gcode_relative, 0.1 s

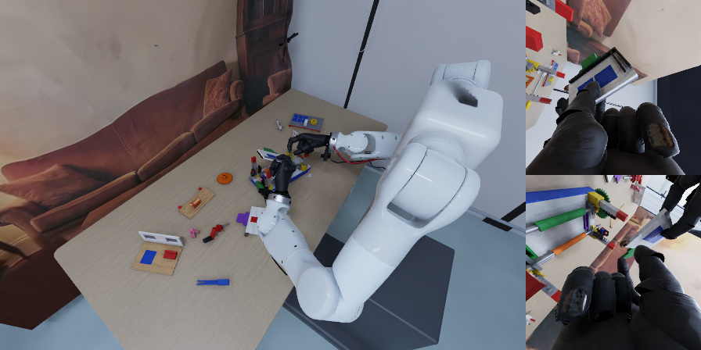R 390 -29 195, 36 93 3, -90 34 29, 25, tips 8 -131 189, 6 -165 191, -6 -136 119, 4 -135 105, 26 -135 103. L 399 56 216, 60 -70 -38, -7 -52 85, 3, tips 26 145 184, 23 160 180, -2 143 106, 14 142 90, 39 133 86. Camera 75 610 843, 39 -54 -75, -81 -59 0

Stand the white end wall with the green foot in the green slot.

T1 G91 G1 X-1.1 Y-2.2 Z1.4 A0.0 B0.0 C0.0 S28.0
T2 G91 G1 X0.0 Y0.0 Z0.0 A0.0 B0.0 C0.0 S0.0
